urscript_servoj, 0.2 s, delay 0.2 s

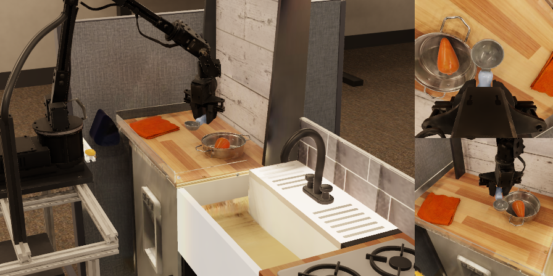R joints -3 12 24 15 50 131, 323 3 73, 9 16 -98, -59 80 8, 21. Camera -220 -1189 543, 39 84 -37, 91 -42 1
servoj([-0.0603, 0.2080, 0.4177, 0.2625, 0.8748, 2.2793])
rq_move(146)

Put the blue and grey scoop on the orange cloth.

servoj([0.3013, 0.1670, 0.4863, 0.2822, 0.8601, 2.1718])
rq_move(225)
